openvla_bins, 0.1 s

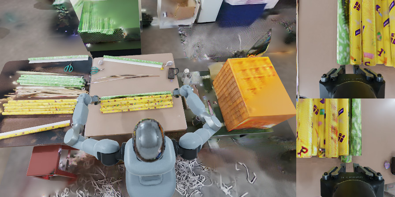R 255 -48 1607, -22 5 97, -8 -100 3, 20. L -480 17 1586, 16 2 99, 9 99 -3, 20. Camera 1435, -1 -45 -89

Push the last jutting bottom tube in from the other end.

126 128 128 128 128 128 50 128 128 128 128 128 128 50
